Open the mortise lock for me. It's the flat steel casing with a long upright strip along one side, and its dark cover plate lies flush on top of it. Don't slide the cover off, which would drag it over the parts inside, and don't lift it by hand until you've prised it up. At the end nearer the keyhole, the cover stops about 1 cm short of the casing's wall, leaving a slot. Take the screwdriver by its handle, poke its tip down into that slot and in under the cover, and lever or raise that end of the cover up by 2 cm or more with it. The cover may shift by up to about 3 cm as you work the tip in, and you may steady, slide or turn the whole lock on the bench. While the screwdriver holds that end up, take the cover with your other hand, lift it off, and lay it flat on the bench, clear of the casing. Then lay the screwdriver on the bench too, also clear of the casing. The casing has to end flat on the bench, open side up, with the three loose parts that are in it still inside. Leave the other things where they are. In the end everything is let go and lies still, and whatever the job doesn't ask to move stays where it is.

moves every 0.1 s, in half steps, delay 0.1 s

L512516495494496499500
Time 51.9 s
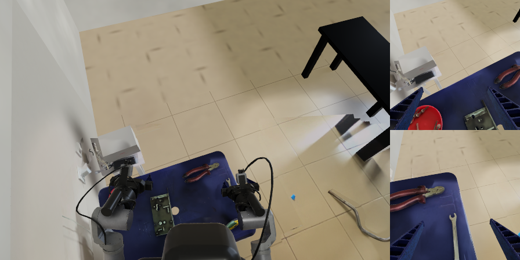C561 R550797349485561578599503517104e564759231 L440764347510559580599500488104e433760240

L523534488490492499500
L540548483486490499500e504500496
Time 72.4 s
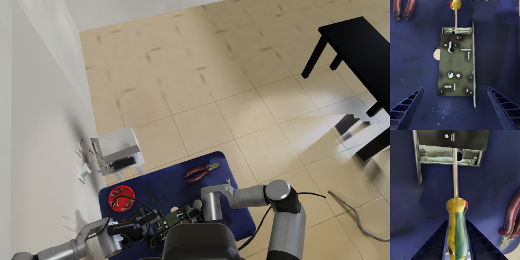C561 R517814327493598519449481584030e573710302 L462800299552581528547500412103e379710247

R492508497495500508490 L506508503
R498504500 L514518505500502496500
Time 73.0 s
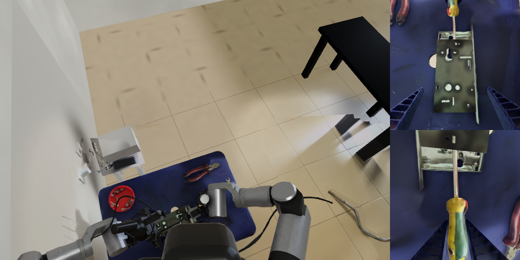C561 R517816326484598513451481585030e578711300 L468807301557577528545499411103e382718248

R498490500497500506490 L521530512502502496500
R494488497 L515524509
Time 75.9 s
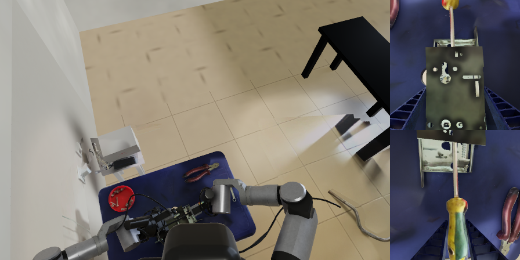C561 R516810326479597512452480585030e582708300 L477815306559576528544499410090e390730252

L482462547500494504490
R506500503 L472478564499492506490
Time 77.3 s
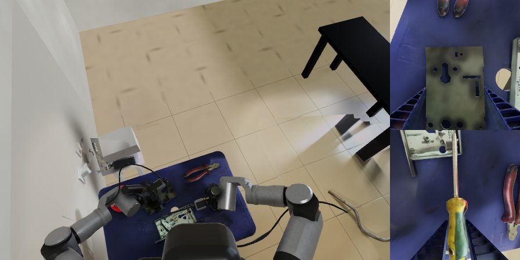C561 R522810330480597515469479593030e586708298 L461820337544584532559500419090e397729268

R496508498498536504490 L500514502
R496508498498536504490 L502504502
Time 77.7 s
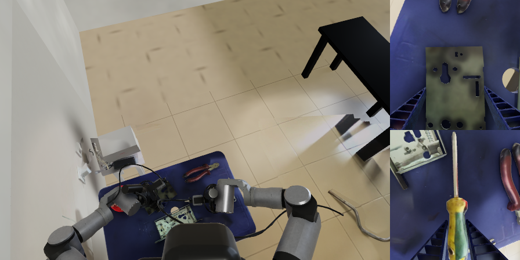C561 R522811330481596519495480598030e586711297 L460823338544584532559500419090e398731269

R496510498497534506490e499532488
R498508498498536504490
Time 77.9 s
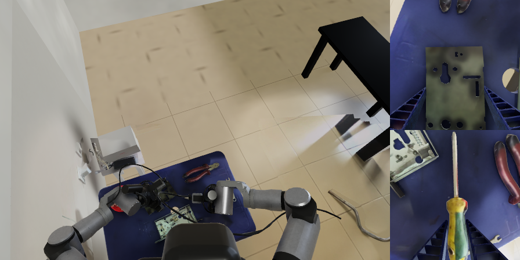C561 R522811330481596521505480598030e586713296 L460823338544584532559500419090e398731269

R500516500500530502490
R500522500500520502490
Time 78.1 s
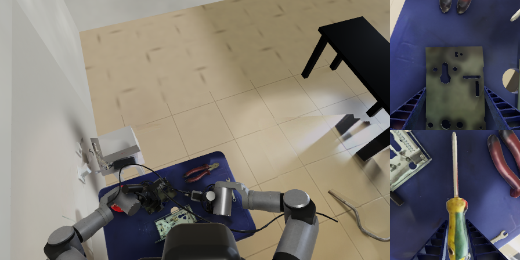C561 R521812329483596523520481596030e585716295 L460823338544584532559500419090e398730269

R502522498498516502490
R502512500498510502490
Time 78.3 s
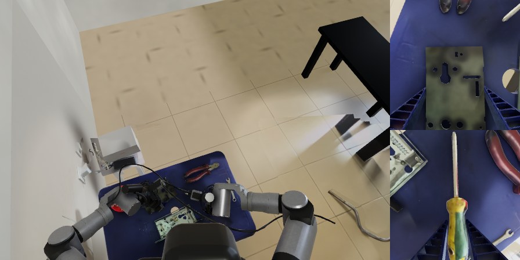C561 R521815329484596524527481595030e584718295 L461823338544584532559500419090e398730269

R500510500
R500512500
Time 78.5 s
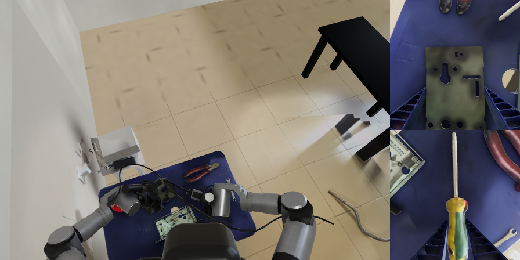C561 R521815329484596524529482594030e584719294 L461823338544584532559500419090e398730269

R500516500
R502516498
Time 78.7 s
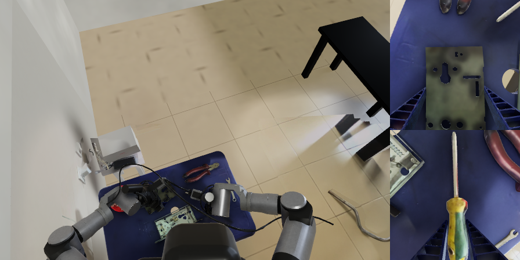C561 R521816330483596524530482594030e584720294 L461823338544584532559500419090e398730269

R502516498
R502510498
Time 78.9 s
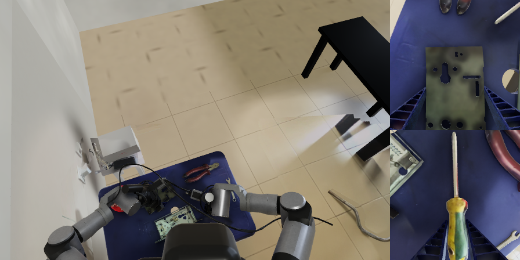C561 R521818330483596524530482594030e584720294 L461823338544584532559500419090e398730269

R502506498
R502504498
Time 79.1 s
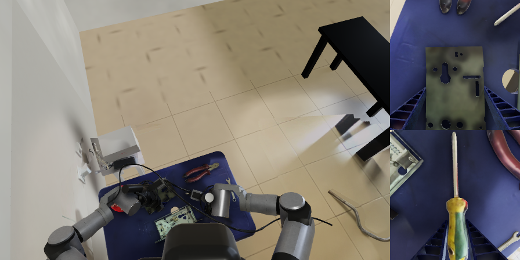C561 R521818329484596524530482594030e583721294 L461823338544584532559500419090e398730269

hold
hold
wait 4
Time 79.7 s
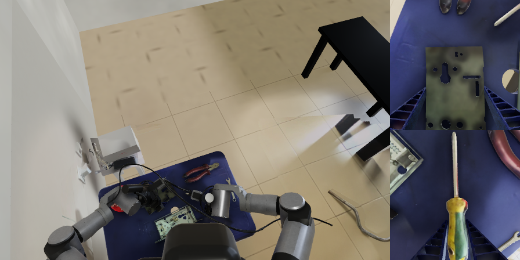C561 R521819329484596524530482594030e583721294 L461823338544584532559500419090e398730269

L500500500500498500515
L500500500500498500515
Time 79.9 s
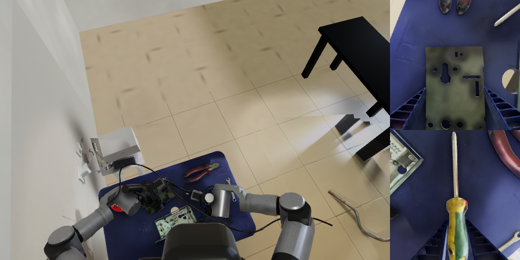C561 R521819329484596524530482594030e583721294 L461823338544584532559500419090e398730269

L498502498500500500513
L496504498
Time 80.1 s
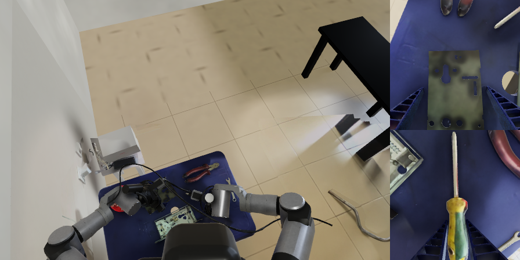C561 R521819329484596524530482594030e583721294 L461822339544583533559500420102e398731269

L496504498
L498502498
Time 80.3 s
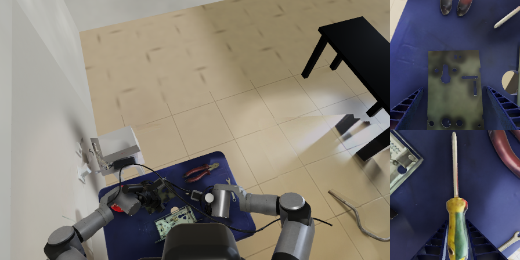C561 R521819329484596524530482594030e583721294 L461822339545583533559500420103e398731269

hold
R500508500 L498482496
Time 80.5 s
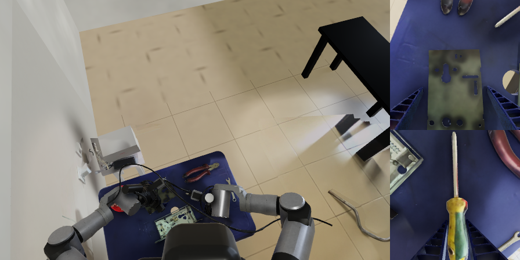C561 R521819329484596524530482594030e583721294 L461822338544584533560500420103e398730269

R500516500 L494464495
R500514500 L492442499
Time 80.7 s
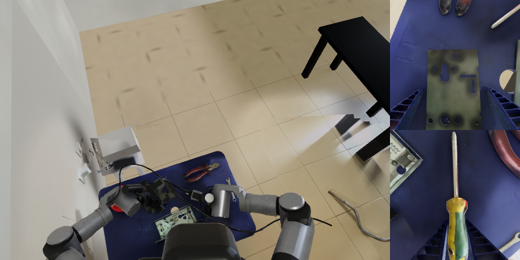C561 R521820329484596524530482594030e583721294 L461821338544584532560499420103e397729268

R500510500 L492430497
R500506500 L496436500
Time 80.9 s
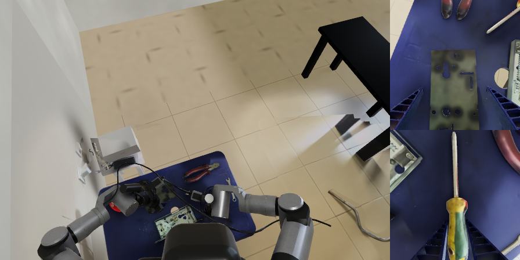C561 R521821329484596524530482594030e583722293 L459815337544584532560499420103e394726268

R500504500500502500516 L498446500
R500502500500502500516 L498452500
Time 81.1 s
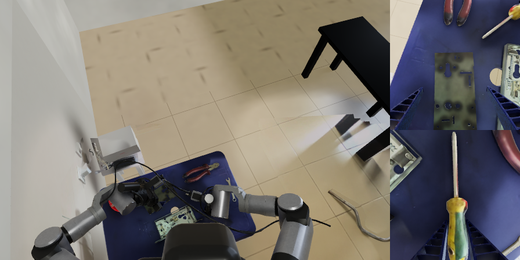C561 R521822329484596524530482594030e582722293 L459809337544584532560499420103e392723267

R502480496500500500518 L498468502
R507460495500500500507 L500486504
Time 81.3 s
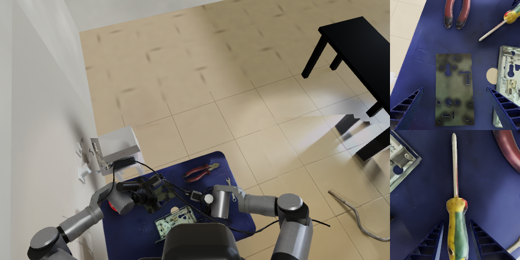C561 R521821329484596524530482594044e583722293 L459805336544584532560499420103e391721267

R505442494502500500512
R503444494502500500510
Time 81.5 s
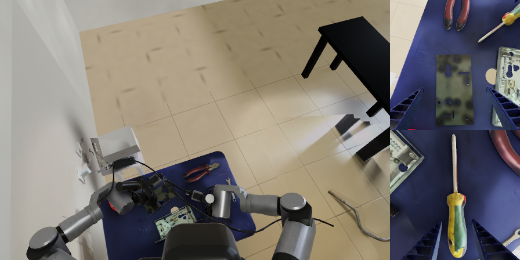C561 R522817328484596524530482594050e585720294 L459804336544584532560499420103e390720267

R501452494500500500506
R502460496
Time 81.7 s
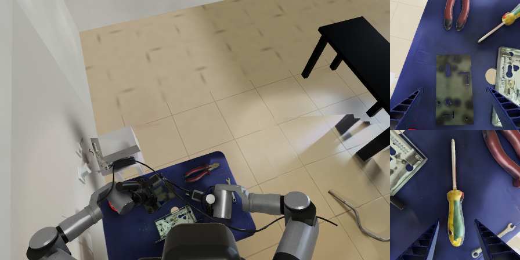C561 R523813328484596524530481594057e586718294 L459804336544584532559499420103e390720267

R500468498
R502474498500500500505
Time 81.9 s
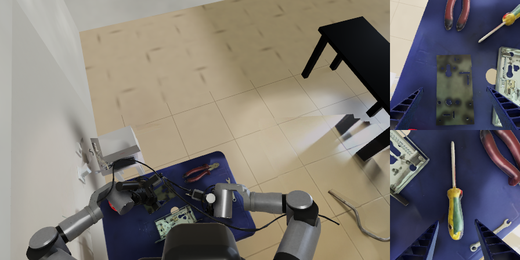C561 R523808327484596524530482594058e587715294 L459804337544584532560499420103e390720267

R502478498500500500505
R502482500e508498495
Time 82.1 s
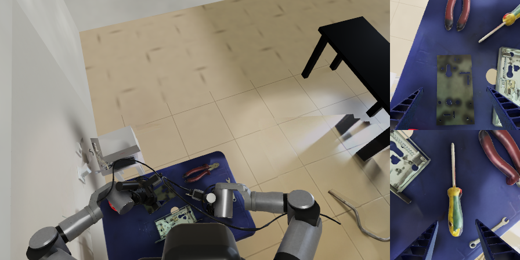C561 R523806327485596524530482594061e588714294 L459804337544584532560500420103e390720267

R500484498e507500495
R500486496
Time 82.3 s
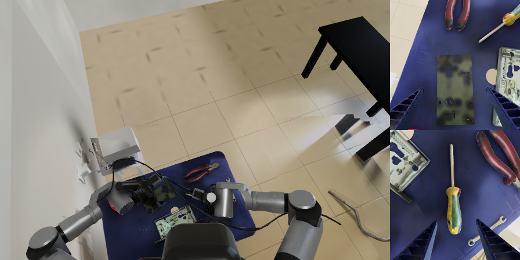C561 R523805327485596524530481594062e588714294 L459804337544584532560500420103e390720267

R502486498
R502486500
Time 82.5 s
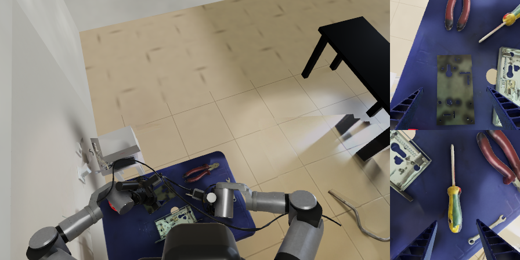C561 R523804326484596524530482594062e589714294 L459804337544584532560500420103e390720267

R502488500
R500492500
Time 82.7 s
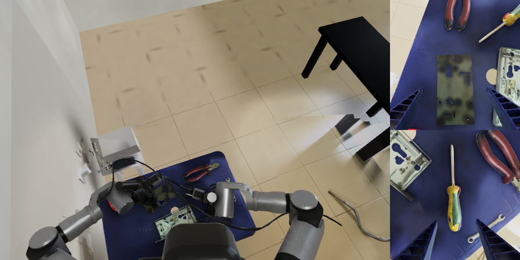C561 R523803326484596524530482594062e589713294 L459804337544584532560500420103e390720267

R500496500
hold
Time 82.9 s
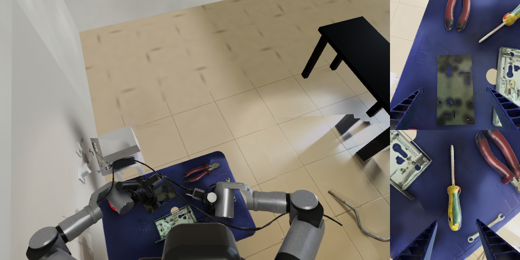C561 R523802326484596524530482594062e589713294 L459804337544584532560500420103e390720267

hold
hold
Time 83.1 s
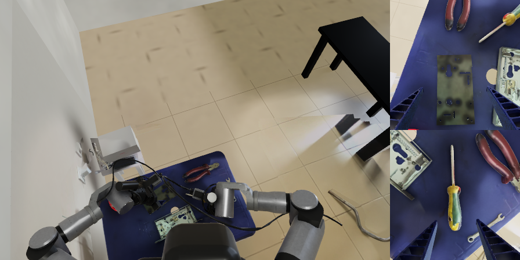C561 R523802326484596524530482594062e589713294 L459804337544584532560500420103e390720267

hold
hold
